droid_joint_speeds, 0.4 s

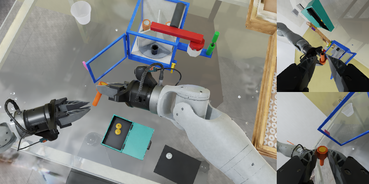R joints -55 -54 26 -100 91 32 10, 341 130 139, 5 95 -32, 56 -29 -77, 26. L joints 66 -10 0 -102 82 37 47, 285 168 109, 58 -82 -3, 63 47 -62, 29. Camera 123 -42 834, 32 10 -94, 30 -95 0

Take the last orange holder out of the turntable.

[0.00, 0.00, 0.00, 0.00, 0.00, 0.00, 0.00, 1.00, 0.00, 0.00, 0.00, 0.00, 0.00, 0.00, 0.00, 0.62]
